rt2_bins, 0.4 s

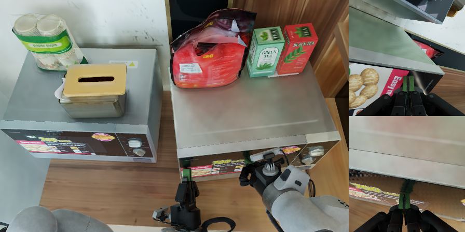R 598 183 230, 48 62 -63, 79 -61 0, 0. L 476 333 199, 76 52 39, -53 15 83, 0. Camera 236 157 1122, 37 31 -88, 55 -83 -6

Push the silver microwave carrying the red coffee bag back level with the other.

0 129 129 127 127 128 128 254 129 128 129 127 129 126 254
